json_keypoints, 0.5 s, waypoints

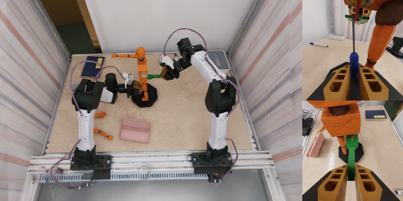R 409 -71 191, 1 72 -70, 100 -6 -5, 14. L 403 46 90, 6 -100 -4, -98 -7 18, 15. Camera -171 4 939, 50 -1 -87, -2 -100 0
{"right": {"points": [408.3, -156.8, 275.0, 392.7, -69.7, 192.1, 426.3, -71.7, 190.5]}, "left": {"points": [395.4, 166.1, 94.6, 385.6, 45.2, 93.2, 419.7, 47.5, 86.9]}}

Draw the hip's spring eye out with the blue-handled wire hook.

{"right": {"points": [405.9, -156.6, 275.2, 397.7, -70.0, 192.0, 417.7, -71.3, 191.0]}, "left": {"points": [390.6, 168.9, 69.7, 388.8, 48.6, 64.9, 408.1, 50.1, 60.0]}}
